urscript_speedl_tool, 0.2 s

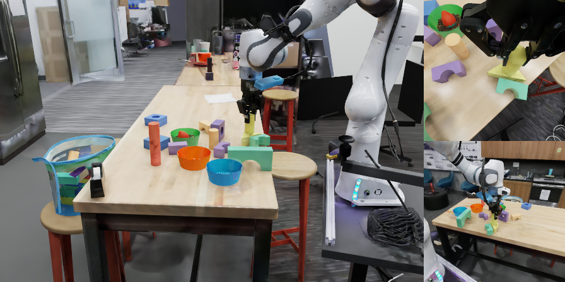R 153 467 1441, 3 100 -1, 69 -1 72, 32. Camera 569, 0 36 93, 100 0 0

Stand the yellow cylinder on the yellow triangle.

speedl(in_tool([-0.003, -0.001, 0.003, 0.00, 0.00, 0.00]), a=5)
rq_move(255)
